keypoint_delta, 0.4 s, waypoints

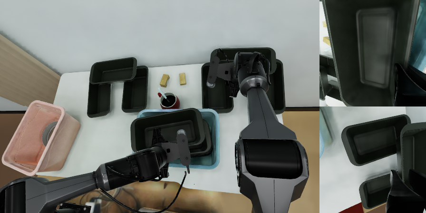R 90 664 356, -6 94 34, 26 -31 91, 23. L -147 644 116, 4 95 32, 10 31 -94, 7. Camera 880, -24 90 37, 97 26 0

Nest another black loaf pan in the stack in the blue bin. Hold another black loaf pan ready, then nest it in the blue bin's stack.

R535525535497499498496504490 L517540495499498505501503492
